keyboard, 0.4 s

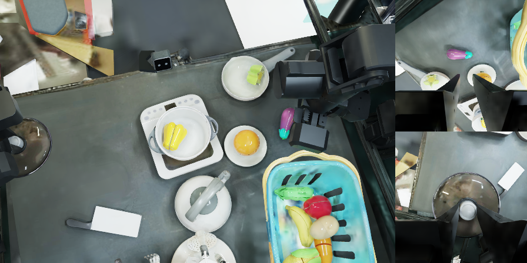R -330 593 175, 20 98 9, 48 -1 -88, 23. L 214 635 254, -7 99 9, -25 7 -97, 19. Camera 781, 1 95 31, 100 -1 0

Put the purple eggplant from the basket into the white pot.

R> x6 L> x2
